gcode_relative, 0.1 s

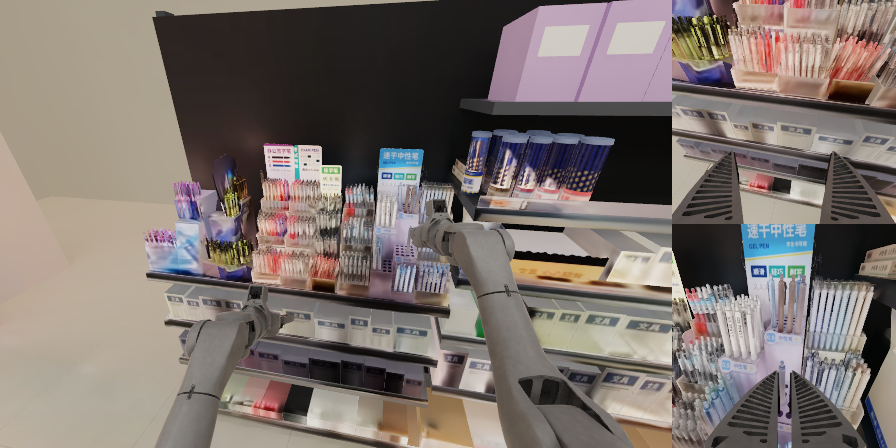R 675 -242 271, 92 0 -39, 0 -100 1, 14. L 533 221 44, 77 -1 -64, -1 -100 0, 119. Base. Camera -108 24 678, 90 -1 -44, -1 -100 -1

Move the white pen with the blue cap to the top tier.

T1 G91 G1 X-0.4 Y0.2 Z0.2 A0.2 B0.1 C0.0 S13.3
